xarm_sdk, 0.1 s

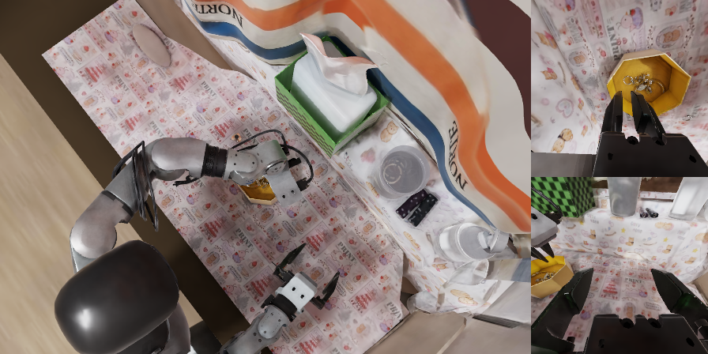R 304 -125 122, 94 21 -28, 21 -98 0, 82. L 355 86 67, 9 -4 -100, -98 18 -9, 12. Camera 214 -62 1072, 11 15 -98, 80 -60 0
right.set_servo_cartesian([303.9, -125.1, 122.0, -179.9, -74.0, 12.3])
right.set_gripper_position(850)
left.set_servo_cartesian([354.9, 86.1, 66.7, -174.6, -1.1, -100.3])
left.set_gripper_position(130)

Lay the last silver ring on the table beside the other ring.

right.set_servo_cartesian([303.9, -125.2, 122.0, -179.8, -74.0, 12.3])
left.set_servo_cartesian([359.7, 86.3, 57.9, -173.6, -0.3, -101.2])
left.set_gripper_position(123)
